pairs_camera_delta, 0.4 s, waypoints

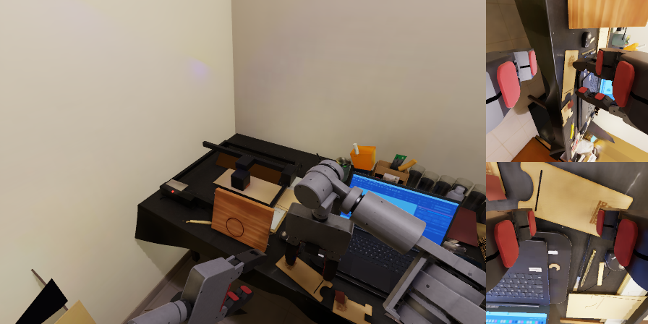R 235 369 821, 7 77 64, -89 -24 39, 106. L 33 357 734, 56 13 82, 38 -92 -10, 106. Base. Camera 802, -1 -83 -56

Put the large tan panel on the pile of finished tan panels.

R: position x=+0 y=+1 z=+2 rotation rx=+0.2 ry=+2.1 rz=+1.7 | L: position x=+0 y=+0 z=+0 | base forward=+0 left=+0 turn_left=+0.0
